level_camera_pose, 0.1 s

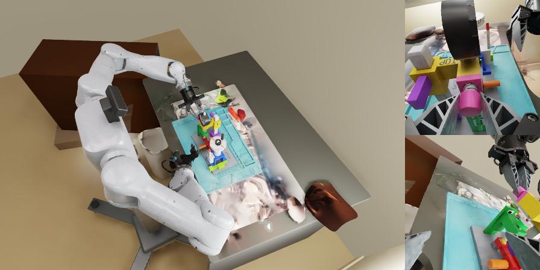R -88 1016 637, -3 31 95, 86 -48 19, 81. L -18 979 797, 46 49 -75, -89 16 -44, 23. Camera 1118, 0 82 57, 100 0 0
R478754409497531595586452519081 L496745449546549425411516456023

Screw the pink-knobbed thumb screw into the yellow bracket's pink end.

R478754409497532595586452519083 L495745449553547429415531457006
